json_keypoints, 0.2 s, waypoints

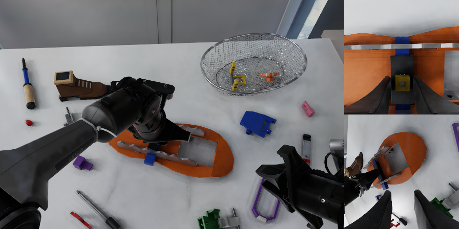R 270 -187 152, 58 47 -67, -52 -42 -74, 26. L 413 20 63, 25 -8 -96, -32 -95 0, 27. Camera 83 -6 643, 56 -2 -83, -3 -100 0
{"right": {"points": [200.9, -243.2, 231.7, 281.8, -176.8, 168.7, 258.0, -196.3, 134.4]}, "left": {"points": [383.3, 30.1, 178.6, 405.7, -2.1, 62.8, 420.9, 42.3, 62.9]}}

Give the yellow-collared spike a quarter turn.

{"right": {"points": [200.8, -243.0, 231.6, 282.0, -176.5, 168.9, 257.8, -196.3, 134.0]}, "left": {"points": [383.8, 29.9, 173.0, 406.3, -1.8, 57.2, 421.8, 41.5, 57.4]}}
